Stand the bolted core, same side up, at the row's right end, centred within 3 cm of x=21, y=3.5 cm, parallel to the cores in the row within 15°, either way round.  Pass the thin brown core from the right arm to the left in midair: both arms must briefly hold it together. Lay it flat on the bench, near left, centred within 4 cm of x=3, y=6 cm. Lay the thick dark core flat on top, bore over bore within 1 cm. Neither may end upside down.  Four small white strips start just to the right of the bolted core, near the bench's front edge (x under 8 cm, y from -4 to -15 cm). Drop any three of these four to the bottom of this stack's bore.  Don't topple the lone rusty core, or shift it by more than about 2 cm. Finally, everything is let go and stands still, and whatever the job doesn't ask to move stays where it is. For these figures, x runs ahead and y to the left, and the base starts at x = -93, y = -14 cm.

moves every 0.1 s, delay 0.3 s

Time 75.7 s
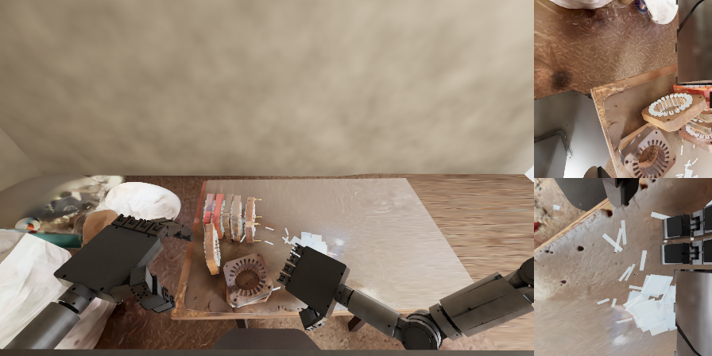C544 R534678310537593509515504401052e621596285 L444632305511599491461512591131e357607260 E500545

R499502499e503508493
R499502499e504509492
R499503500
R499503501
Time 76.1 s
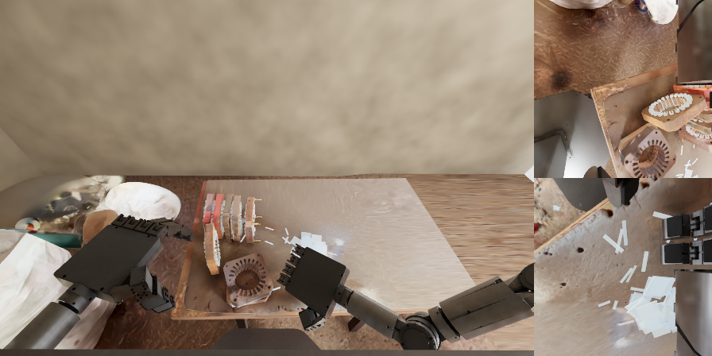C544 R534679310537592509514504401052e622598283 L444632305511599491461512591131e357607260 E500545

R499502501
R499502500
R499502500e502505495
R499503501e502506494
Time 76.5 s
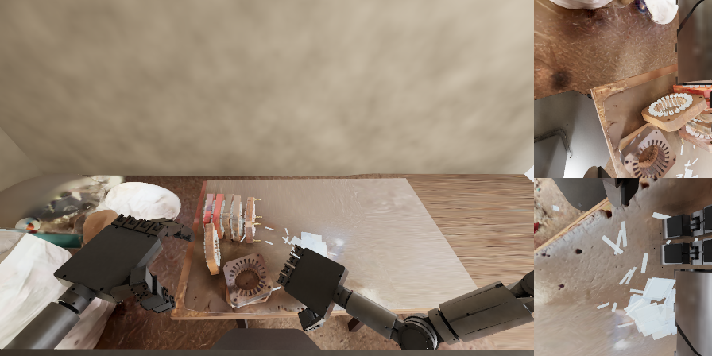C544 R534680310537592509514504401052e622600281 L444632305511599491462512591131e357607260 E500545

R499503500
hold
hold
hold
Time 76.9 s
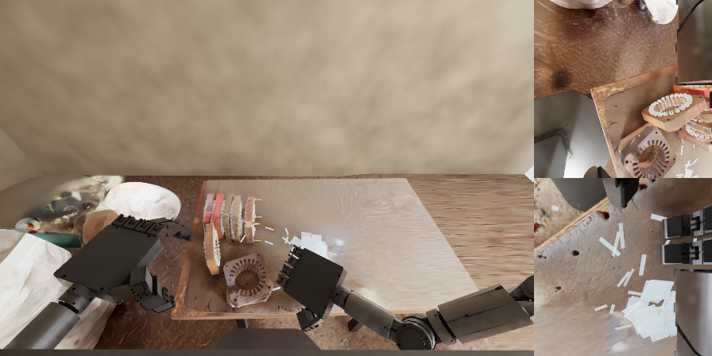C544 R533681310537593509514504401052e622601280 L444632305511599491461512591131e357607260 E500545

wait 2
R499501500500501501500
R499502500
R499503500
R498503501500501500500
R498502500
